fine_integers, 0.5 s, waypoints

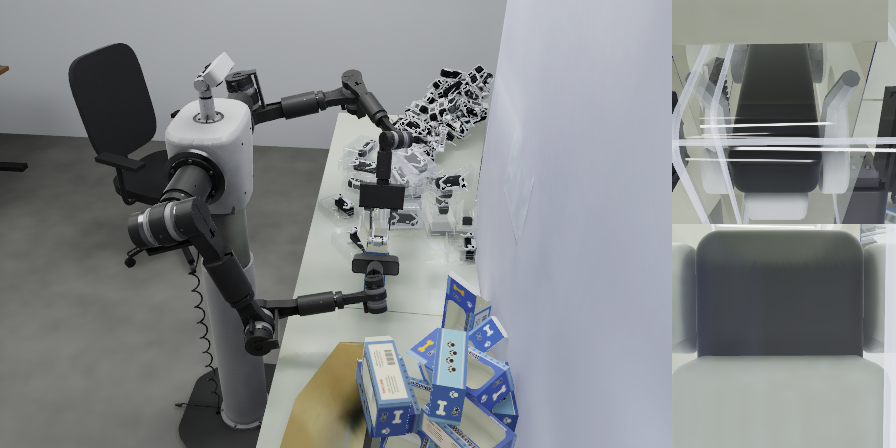R 510 16 127, 0 92 -38, -100 0 0, 69. L 515 64 218, -1 -34 -94, 100 -1 -1, 54. Camera 540 -1559 1329, -9 82 -56, 99 11 0
50970,1587,12698,-14945,14930,10018,6854,51512,6358,21776,20465,20239,-3674,5351

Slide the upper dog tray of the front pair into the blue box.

50982,1574,12692,-14940,14944,10023,6639,51484,6371,21221,20468,20259,-3685,1422
